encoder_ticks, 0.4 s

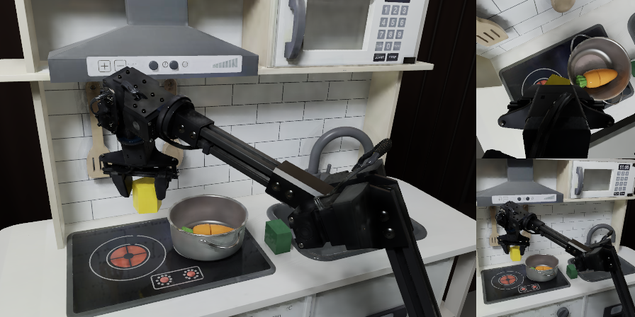R joints 34 28 -44 -19 96 59, 380 195 111, 32 -17 -93, -47 -88 0, 37. Camera -101 287 351, 83 -40 -38, -42 -91 4
2438,2363,1547,1830,3137,2718,37

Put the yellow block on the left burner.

2489,2411,1560,1822,3088,2776,0
